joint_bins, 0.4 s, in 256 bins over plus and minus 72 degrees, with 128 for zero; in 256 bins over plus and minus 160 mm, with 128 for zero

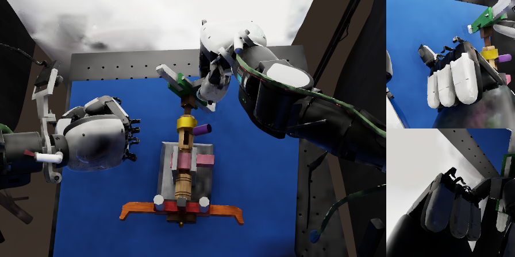R joints -11 -84 77 -70 -36 30, 551 -8 109, 2 75 -66, -100 4 2, 11, tips 47 92 64, 49 54 69, 27 75 4, 40 74 -11, 54 71 -26. L joints 36 -60 78 78 -43 69, 519 175 66, 46 11 -88, -11 -98 -18, 40, tips 28 -109 73, 29 -45 76, 13 -73 13, 26 -76 -3, 41 -77 -15. Camera 174 17 684, 46 -1 -89, -2 -100 0

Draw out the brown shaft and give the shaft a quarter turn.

119 135 128 99 143 172 0 128 128 128 128 128 128 128 128 128 128 128 128 128 128 128 128 128 128 128 128 128 127 128 128 128 128 128 128 128 128 128 128 128 128 128 128 128
